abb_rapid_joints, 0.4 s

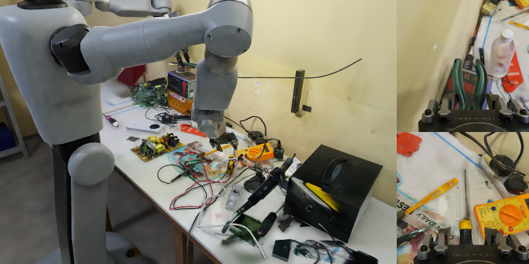R joints -134 -39 50 115 86 -4 24, 472 -248 68, 58 21 -79, 62 -74 26, 52. L joints -34 -43 79 -61 -46 27 69, 632 239 260, 15 -46 -88, -95 -32 0, 50. Camera -217 -922 684, 54 68 -49, 78 -62 0
T_ROB_R: MoveAbsJ [-134.1,-38.9,49.5,115.3,85.9,-3.7,23.5], vmax, fine, tool0;
T_ROB_R: g_MoveTo 51.8;
T_ROB_L: MoveAbsJ [-33.9,-42.8,78.6,-61.3,-46.2,26.9,68.6], vmax, fine, tool0;
T_ROB_L: g_MoveTo 49.6;

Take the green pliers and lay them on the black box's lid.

T_ROB_R: MoveAbsJ [-140.2,-45.3,55.2,109.2,90.3,-3.1,23.8], vmax, fine, tool0;
T_ROB_R: g_MoveTo 24.2;
T_ROB_L: MoveAbsJ [-31.2,-43.1,78.7,-60.7,-46.6,25.4,66.8], vmax, fine, tool0;
T_ROB_L: g_MoveTo 8.2;
